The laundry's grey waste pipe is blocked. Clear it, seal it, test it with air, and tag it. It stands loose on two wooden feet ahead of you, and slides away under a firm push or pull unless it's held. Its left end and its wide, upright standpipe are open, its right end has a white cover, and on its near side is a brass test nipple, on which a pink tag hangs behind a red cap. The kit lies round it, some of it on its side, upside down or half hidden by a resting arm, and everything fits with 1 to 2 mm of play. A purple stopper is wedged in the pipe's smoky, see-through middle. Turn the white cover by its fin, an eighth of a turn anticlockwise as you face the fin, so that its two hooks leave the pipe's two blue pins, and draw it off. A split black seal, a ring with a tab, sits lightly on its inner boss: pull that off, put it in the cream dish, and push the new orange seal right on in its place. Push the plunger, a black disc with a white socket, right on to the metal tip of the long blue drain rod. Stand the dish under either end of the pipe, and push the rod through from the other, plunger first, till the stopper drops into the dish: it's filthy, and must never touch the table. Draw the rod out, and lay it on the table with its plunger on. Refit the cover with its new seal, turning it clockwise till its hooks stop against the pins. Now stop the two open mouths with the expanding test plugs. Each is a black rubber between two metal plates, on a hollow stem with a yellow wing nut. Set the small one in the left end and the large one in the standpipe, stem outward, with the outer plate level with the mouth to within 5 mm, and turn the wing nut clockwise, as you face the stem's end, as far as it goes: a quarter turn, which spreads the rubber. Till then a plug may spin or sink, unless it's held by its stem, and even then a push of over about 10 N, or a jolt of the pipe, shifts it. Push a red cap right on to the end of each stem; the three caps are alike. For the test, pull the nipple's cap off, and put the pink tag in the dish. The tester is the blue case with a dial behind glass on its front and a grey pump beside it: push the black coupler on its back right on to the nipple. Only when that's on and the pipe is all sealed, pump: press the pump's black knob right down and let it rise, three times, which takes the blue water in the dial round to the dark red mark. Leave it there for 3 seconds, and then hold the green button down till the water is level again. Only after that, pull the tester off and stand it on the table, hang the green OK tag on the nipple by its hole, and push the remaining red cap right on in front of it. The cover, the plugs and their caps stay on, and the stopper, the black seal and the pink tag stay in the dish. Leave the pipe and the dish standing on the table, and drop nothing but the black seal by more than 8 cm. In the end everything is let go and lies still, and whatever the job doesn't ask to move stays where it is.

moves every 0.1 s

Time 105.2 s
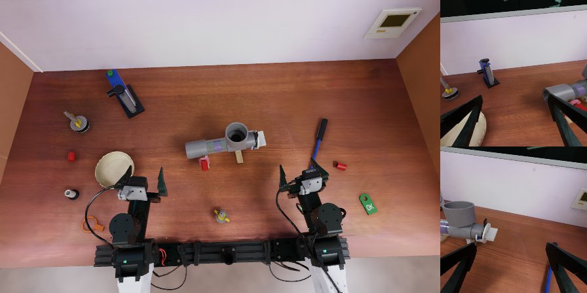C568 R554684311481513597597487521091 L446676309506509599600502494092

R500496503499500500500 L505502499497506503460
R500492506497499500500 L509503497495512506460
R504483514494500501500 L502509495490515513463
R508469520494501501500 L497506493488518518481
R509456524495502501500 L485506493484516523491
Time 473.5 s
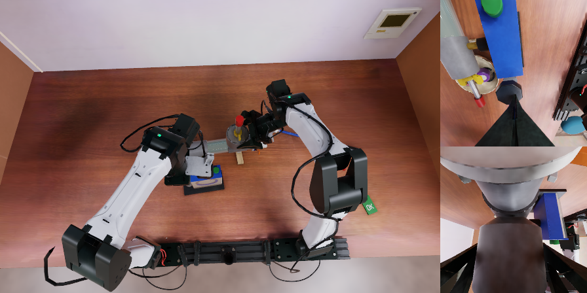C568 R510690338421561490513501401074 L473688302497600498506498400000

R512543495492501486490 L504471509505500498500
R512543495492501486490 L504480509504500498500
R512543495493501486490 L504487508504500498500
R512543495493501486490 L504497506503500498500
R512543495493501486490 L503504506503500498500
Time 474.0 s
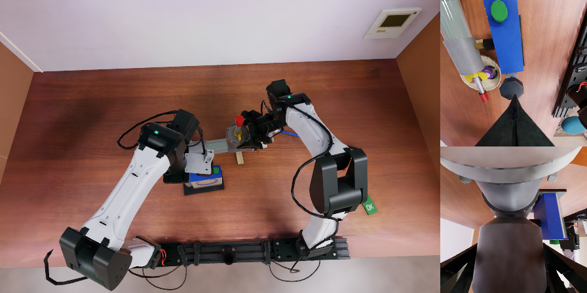C568 R510690338421561490513501401074 L474684303497600499506499400000

R512543495493501486490 L502515504
R512543495493501486490 L501522502
R512543495492501486490 L500516500
R512543495493501486490 L500513499
R512543495493501486490 L500513498
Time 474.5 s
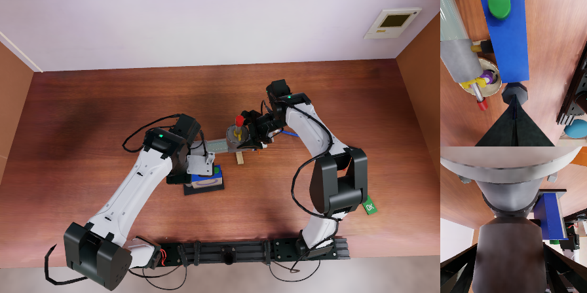C568 R510690338421561490513501401074 L474691303498600500506500400000

R512543495493501486490 L500513498500500500500
R512543495492501486490 L499511498
R512543495492501486490 L499508498
R512543495493501486490 L499508497499500501500
R512543495493501486490 L499511496
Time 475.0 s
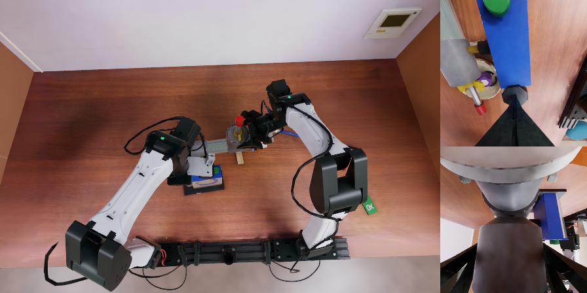C568 R510690338421561490513501401074 L474694303498600501506501400000

R512543495493501486490 L498514496
R512543495493501486490 L498515496497500501500
R512543495492501486490 L498515495496500502500
R512543495492501486490 L498515495495500502500
R512543495493501486490 L498515495495500502500
R512543495493501486490 L498515495496500502500
R512543495493501486490 L498515495496500502500
R512543495493501486490 L498515495495500502500
R512543495493501486490 L498515495495500502500
R512543495493501486490 L498515495495500502500
R512543495493500486490 L498515495495500502500
R512543495493501486490 L498515495495500502500
R512543495493501486490 L498511496496500502500
R512543495493501486490 L498507496496500502500
R512543495493500486490 L498496497496500501500
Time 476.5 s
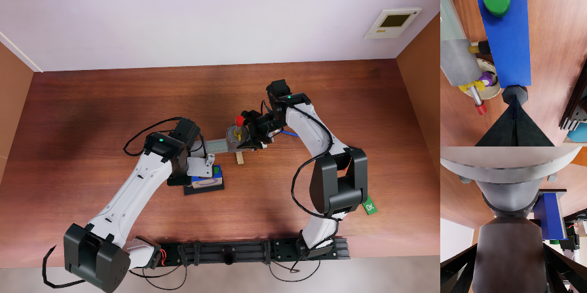C568 R510690338421561490513501401074 L474694304498600502506502400000

R512543495493500486490 L499485498497500501500
R512543495493501486490 L501473500
R512543495493501486490 L503464505503500499500
R512543495493500486490 L504467509505500498500
R512543495493501486490 L504471509505500498500
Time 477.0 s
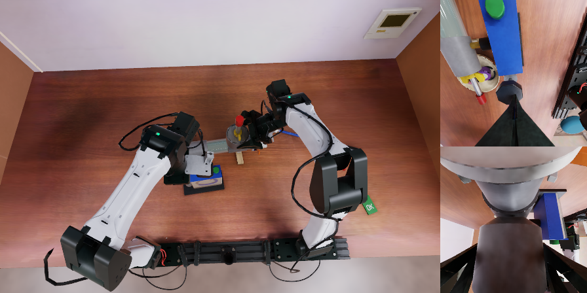C568 R510690338421561490513501401074 L473686302497600498507498400000

R512543495493500486490 L504480508504500498500
R512543495493500486490 L504487508504500498500
R512543495493501486490 L503498507503500498500
R512543495493501486490 L503505507503500498500
R512543495493500486490 L503515505503500498500
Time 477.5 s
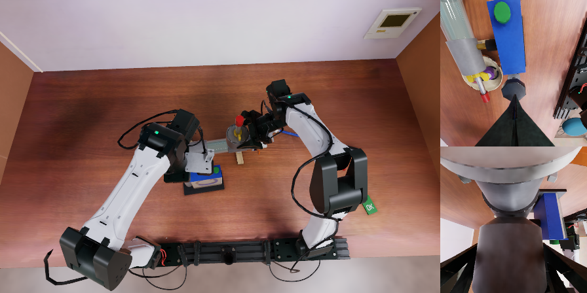C568 R510690338421561490513501401074 L474685303498600500507500400000

R512543495493500486490 L501522501
R512543495493500486490 L500516499
R512543495493500486490 L500513498500501500500
R512543495493501486490 L499512498
R512543495493500486490 L499512498
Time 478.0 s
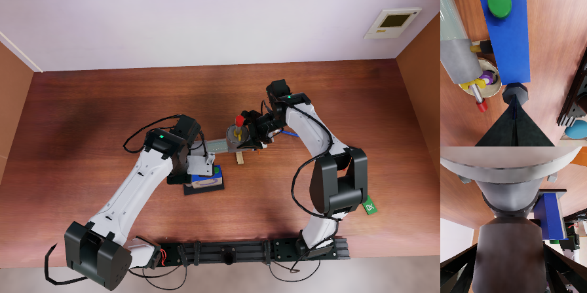C568 R510690338421561490513501401074 L474692304498600500507500400000

R512543495493500486490 L499511497
R512543495493500486490 L499509497
R512543495493500486490 L499508497499500500500
R512543495493500486490 L498510496498500501500
R512543495493500486490 L498513495497501501500
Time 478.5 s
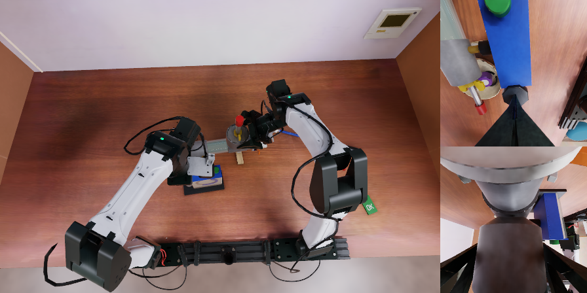C568 R510690338421561490513501401074 L474694304498600501507501400000

R512543495493500486490 L498515495497501501500
R512543495493501486490 L498515495496501502500
R512543495493500486490 L498515494496501502500
R512543495493500486490 L498515495495501502500
R512543495493501486490 L498515495495500502500
R512543495493500486490 L498515495495500502500
R512543495493500486490 L498515495495501502500
R512543495493500486490 L498515495495500502500
R512543495493501486490 L498515495495500502500
R512543495493500486490 L498515495496501502500
R512543495493500486490 L498515495495501502500
R512543495493500486490 L500505498499500500500
R512543495493500486490 L503495502502500498500
R512543495493500486490 L503485503503500498500
R512543495493500486490 L503475504504500497500
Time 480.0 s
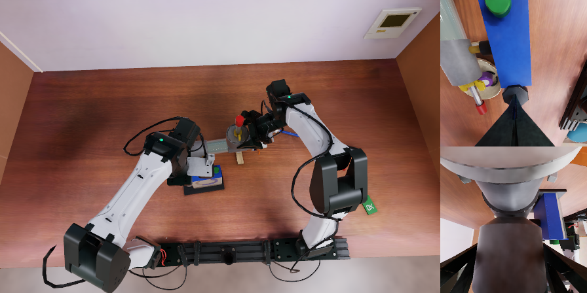C568 R510690338421561490513501401074 L474693304498600502507502400000

R512543495493500486490 L504466506504500497500
R512543495493500486490 L504463505502500498500
R512543495493501486490 L510461505502499498500
R512543495493500486490 L516461506502498498500
R512543495493500486490 L529468509503497498500
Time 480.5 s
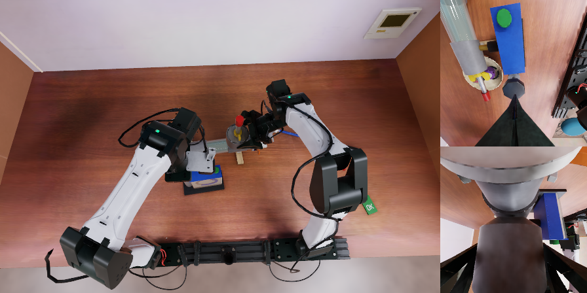C568 R510690338421561490513501401074 L476681303497600500508500400000

R512543495493500486490 L540474511503497498500
R512543495493500486490 L533483509503497498500
R512543495493500486490 L533495509502497498500
R512543495493500486490 L533501508502498499500
R512543495493500486490 L535504508
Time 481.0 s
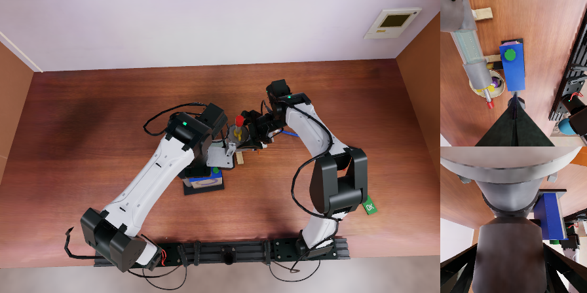C568 R510690338421561490513501401074 L489680305496600498508498400000

R512543495493501486490 L525500507503499498500
R512543495493500486490 L520500509504500497500
R512543495493500486490 L519500509505501496500
R512543495493500486490 L520503508504502497500
R512543495493500486490 L517504506503501498500
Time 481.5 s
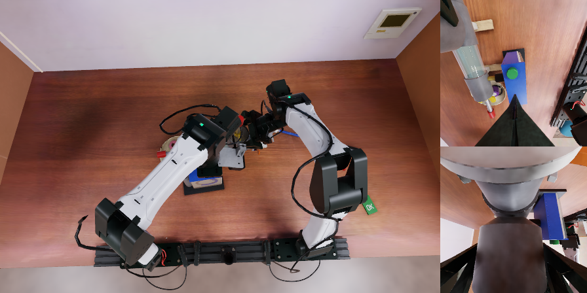C568 R510690338421561490513501401074 L495684306496600499508499400000

R512543495493500486490 L514504505502501498500
R512543495493500486490 L511502504
R512543495493500486490 L508503503
R512543495493500486490 L507505502
R512543495493500486490 L506507501
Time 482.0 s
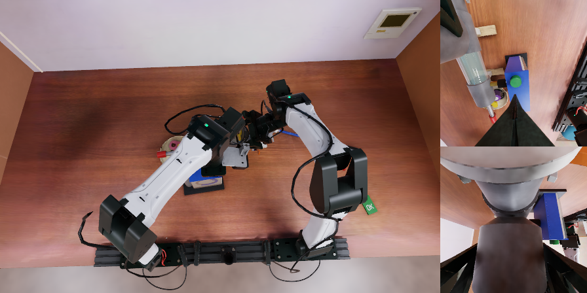C568 R510690338421561490513501401074 L498686308497600500508501400000

R512543495493500486490 L505508499
R512543495493500486490 L505505500
R512543495493500486490 L504503500
R512543495493500486490 L504501500
R512543495493500486490 L504501500
R512543495493501486490 L504501500
R512543495493500486490 L504500500
R512543495493500486490 L504500500
R512543495493500486490 L504500500
R512543495493500486490 L504500500
R512543495493500486490 L504500500
R512543495493500486490 L504500500
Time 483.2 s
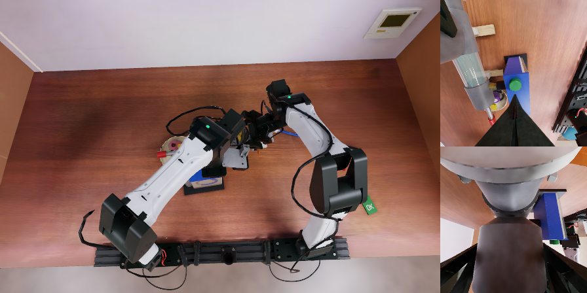C568 R510690338421561490513501401074 L498688307497600500508500400000

R512543495493500486490 L504500500
R512543495493500486490 L503500500
R512543495493500486490 L502500500
R512543495493500486490
R512543495493500486490
R512543495493500486490
R512543495493500486490
R512543495493500486490
R512543495493500486490
R512543495493500486490
R512543495493500486490
R512543495493500486490
R512543495493500486490
R512543495493500486490
R512543495493500486490
R512543495493500486490
R512543495493500486490
R512543495493500486490
R512543495493500486490
R512543495493500486490
R512543495493500486490
R512543495493500486490 L501503500
R512543495493500486490 L501507500
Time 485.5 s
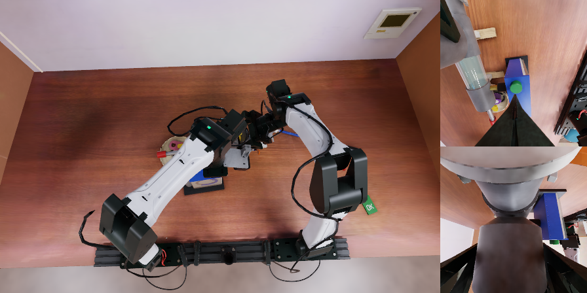C568 R510690338421561490513501401074 L499688308498600501507501400000

R512543495493500486490 L500514499499501501500
R512543495493500486490 L498517497
R512543495493500486490 L498517497
R512543495493500486490 L498514497498501502500
R512543495493500486490 L498511497498501502500
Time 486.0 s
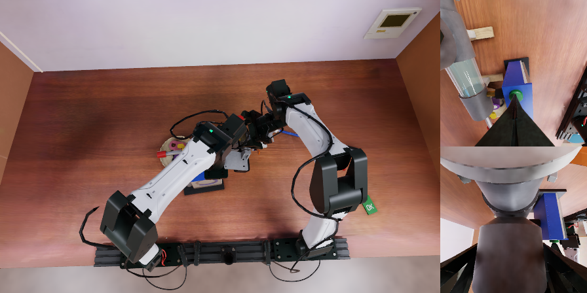C568 R510690338421561490513501401074 L499694308498600501507501400000

R512543495493500486490 L498511496497501502500
R512543495493500486490 L497512496497501502500
R512543495493500486490 L497514496497501502500
R512543495493500486490 L496515495496501503500
R512543495493500486490 L496517495496501503500
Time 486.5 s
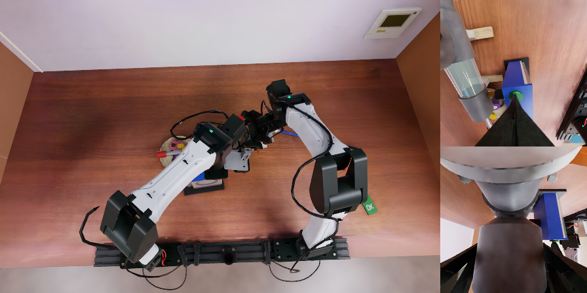C568 R510690338421561490513501401074 L499694308498600501507501400000

R512543495493501486490 L496517495496501503500
R512543495493500486490 L496517495496501503500
R512543495493500486490 L496517495496501504500
R512543495493500486490 L496517495496501504500
R512543495493500486490 L496517495496501504500
R512543495493500486490 L496517494495500503500
R512543495493500486490 L496517495495500503500
R512543495493500486490 L496517495495500503500
R512543495493500486490 L496517495496500503500
R512543495493500486490 L496517495496500504500
R512543495493500486490 L496517495495500504500
R512543495493500486490 L496517495495500504500
R512543495493500486490 L496517495495500503500
R512543495493500486490 L496517495495500503500
R512543495493500486490 L496517495495500503500
R512543495493500486490 L496517495495501503500
R512543495493500486490 L496517495495500503500
R512543495493500486490 L498505497498500501500
R512543495493500486490 L500494500501500499500
R512543495493501486490 L501487501
R512543495493500486490 L501479502502500498500
R512543495493500486490 L500474500501500494500
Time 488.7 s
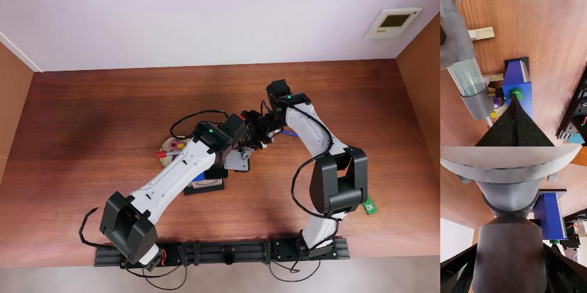C568 R510690338421561490513501401074 L499693308498600501507501400000

R512543495493500486490 L497474496499500491500
R512543495493500486490 L489477493499497483540
R512543495493500486490 L481478492501494475540
R512543495493500486490 L476488492503493476540
R512543495493500486490 L478499493503493481529
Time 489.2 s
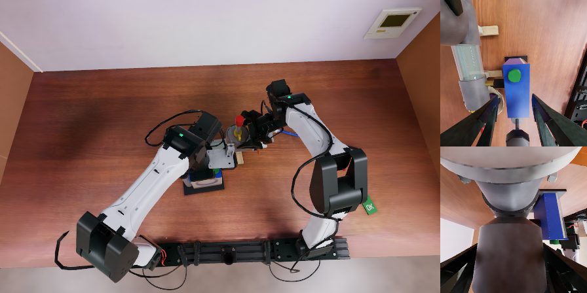C568 R510690338421561490513501401074 L492689307516599503516501401055

R512543495493500486490 L490506494501497488520
R512543495493500486490 L497506494500500493507
R512543495493500486490 L502499496501502495500
R512543495493500486490 L502494497501502496500
R512543495493500486490 L502491498501501496500
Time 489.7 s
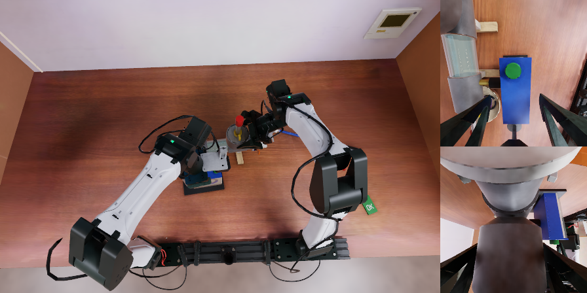C568 R510690338421561490513501401074 L490693306520598503519499402068

R512543495493500486490 L501491498502501496500
R512543495493500486490 L501491499502501496500
R512543495493500486490 L501491499502501496500
R512543495493500486490 L501491499502501496500
R512543495493500486490 L502491498502501496500
R512543495493500486490 L502491498502502496500
R512543495493500486490 L501492499501501496500
R512543495493500486490 L501494499501501497500
R512543495493500486490 L500494499501501497500
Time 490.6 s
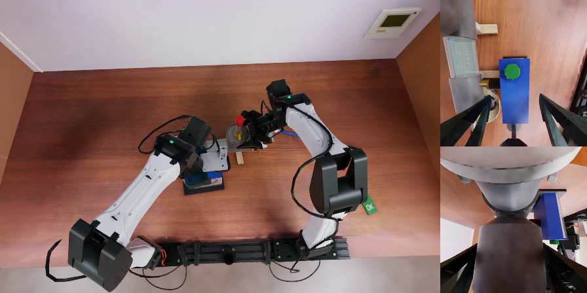C568 R510690338421561490513501401074 L491693305521598503518499402068

R512543495493500486490 L500494499501501497500
R512543495493500486490 L500494499501501497500
R512543495493500486490 L500494499
R512543495493500486490 L500494499
R512543495493500486490 L500494500
R512543495493500486490 L499495500
R512543495493500486490 L500497500
R512543495493500486490 L500497499
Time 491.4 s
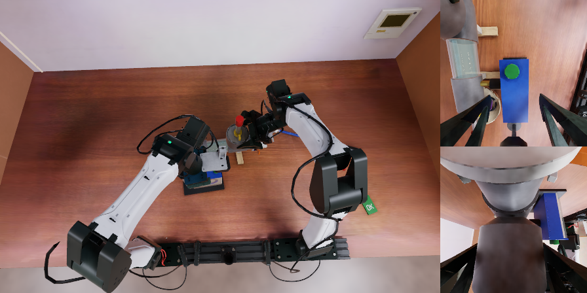C568 R510690338421561490513501401074 L491692305523597503517499402068

R512543495493500486490 L500498499
R512543495493500486490 L500498500
R512543495493500486490 L499498500
R512543495493500486490 L499498499
R512543495493500486490 L500498500
R512543495493500486490 L501502500
R512543495493500486490 L502506500
R512543495493500486490 L503513500
R512543495493500486490 L504516500
R512543495493500486490 L504516499
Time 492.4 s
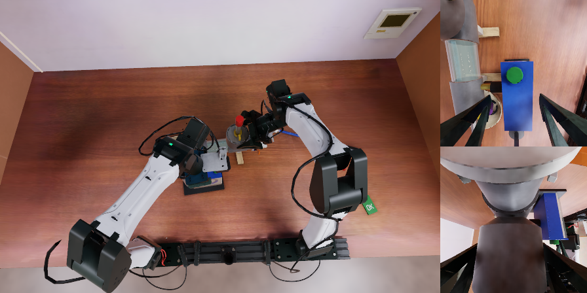C568 R510690338421561490513501401074 L492695307524597506517501402068

R512543495493500486490 L502513498
R512543495493500486490 L503513498
R512543495493500486490 L504513498
R512543495493500486490 L504514498497499501500
R512543495493500486490 L504516497497499502500
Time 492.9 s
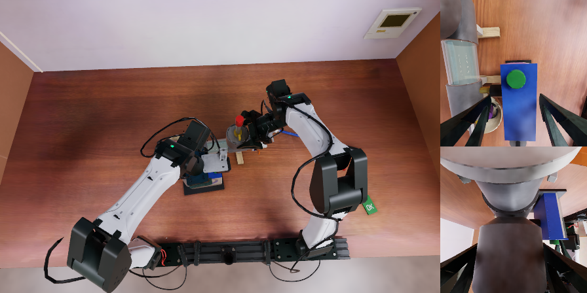C568 R510690338421561490513501401074 L492698307525597507517502402068

R512543495493500486490 L504515497496499502500
R512543495493500486490 L503514497496499502500
R512543495493500486490 L502513498497499502500
R512543495493500486490 L502511497497499501500
R512543495493500486490 L502509497497500502500
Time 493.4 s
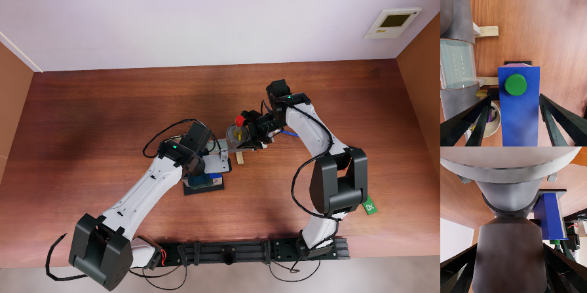C568 R510690338421561490513501401074 L493700307525597506517502402068

R513543495493500486490 L502508497497500502500
R512543495493500486490 L502508497497500501500
R512543495493500486490 L502507498
R512543495493500486490 L502507498
R512543495493500486490 L502507498
R512543495493500486490 L502507498
R512543495493500486490 L502507498
R512543495493500486490 L502505498
R512543495493500486490 L502503498
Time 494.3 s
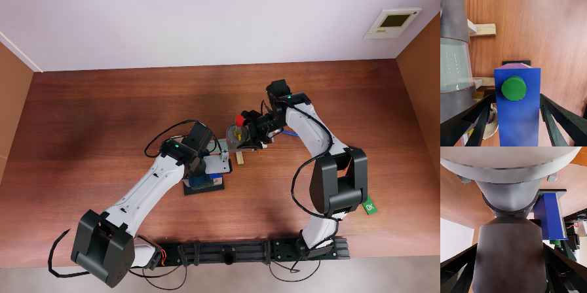C568 R510690338421561490513501401074 L493702307524597504517500401068

R512543495493500486490
R512543495493500486490 L501501499500499500462
R512543495493500486490 L500501499500499500462
R512543495493500486490 L500501499500499501482
R512543495493500486490 L499501501501499501490
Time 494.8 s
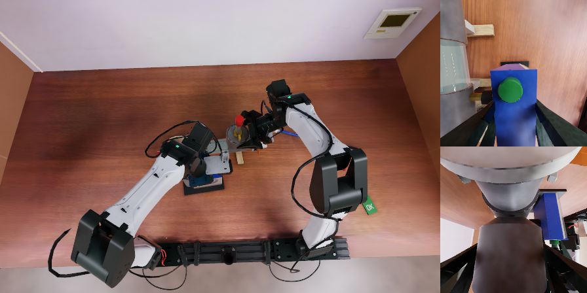C568 R510690338421561491513501401074 L493702306524597503517499401042

R512543495493500486490 L499501502501499501489
R512543495493500486490 L499501502501499501489
R512543495493500486490 L499501501
R512543495493500486490
R512543495493500486490
R512543495493500486490
R512543495493500486490
R512543495493500486490
R512543495493500486490
R512543495493500486490
R513537497494501486490 L500497499501499500490
R513532498496501487490 L501493497501499499490
R515532501497502486490 L503493494500500498490
R516531503498503486490 L506492490499500496490
R517531504498503486490 L508491487497501495490
R517531505498503486490 L510491483496501494490
R517531505498503486490 L512490482496502493490
R517530505498503486490 L513489480495502492490
R516531503498503486490 L512490482496502493490
R515531502497502487490 L511490484497502493490
R515532499496502487490 L510490482499501495490
